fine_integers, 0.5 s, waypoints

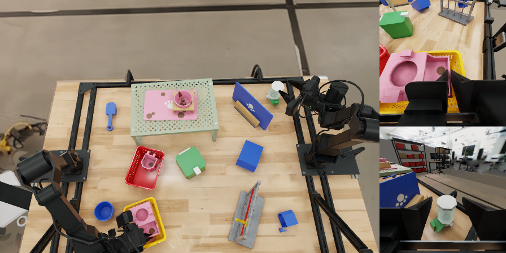R 278 -374 115, 69 69 -20, 71 -71 1, 60. L -258 157 59, 24 -67 -71, -94 -34 0, 3. Camera -308 7 1020, 43 0 -90, -2 -100 -2
27817,-37422,11516,-19568,-8165,-16005,6037,-25828,15665,5926,20903,-14695,8682,301

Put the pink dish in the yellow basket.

27814,-37424,11510,-19568,-8163,-16009,6134,-25807,15683,5914,20916,-14686,8652,1864
